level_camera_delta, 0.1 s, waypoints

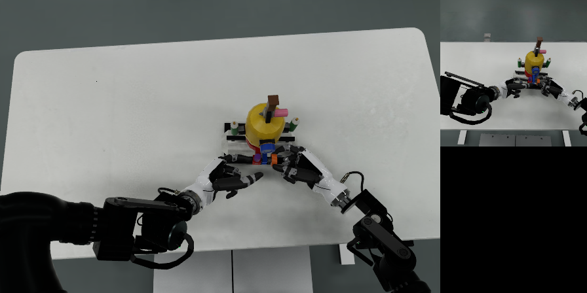R 122 859 239, -87 -46 20, -1 41 91, 27, tips -42 126 188, -45 173 205, -49 122 152, -69 128 142, -89 134 133. L 72 829 215, 93 -4 37, -25 66 71, 58, tips 37 85 198, 40 174 210, 44 111 155, 66 115 148, 87 119 142. Camera 959, 0 95 30, 100 0 0

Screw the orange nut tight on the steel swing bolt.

R499501499470497497473t500499500i500500500m500500500r500500500l500500500 L500500500500501501505t500501500i500499500
